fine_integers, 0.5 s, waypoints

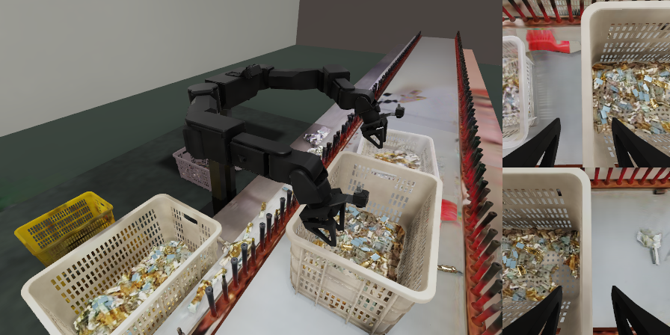R 761 -486 525, 54 1 -84, 0 -100 -1, 51. L 759 23 530, 56 0 -83, 0 -100 0, 52. Base. Camera 821 -922 980, -46 69 -56, 83 56 0
76094,-48642,52456,-30064,-31,-8878,5113,75869,2280,53012,-30029,58,-9135,5167,0,0,0

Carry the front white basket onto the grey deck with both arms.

76135,-48391,52775,-30043,-144,-8918,5159,75707,2293,52908,-30073,87,-9072,5182,-1,0,1
